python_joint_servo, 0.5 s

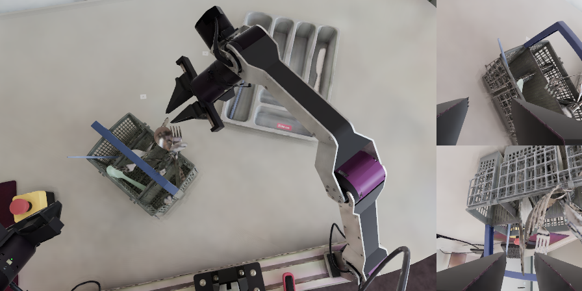R joints 27 129 121 -63 -55 109, 378 51 211, -20 79 -57, -96 -27 -4, 24. L joints 25 49 48 -56 26 0, 229 308 219, 64 -18 -75, 15 -92 35, 39. Camera 147 -1 762, 26 -5 -96, -19 -98 0
right.servo_j([0.467, 2.259, 2.104, -1.100, -0.954, 1.903])
right.gripper.move(0.024)
left.servo_j([0.431, 0.854, 0.836, -0.973, 0.449, -0.009])
left.gripper.move(0.039)

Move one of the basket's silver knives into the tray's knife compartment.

right.servo_j([0.497, 2.253, 2.052, -1.015, -0.936, 1.947])
left.gripper.move(0.040)
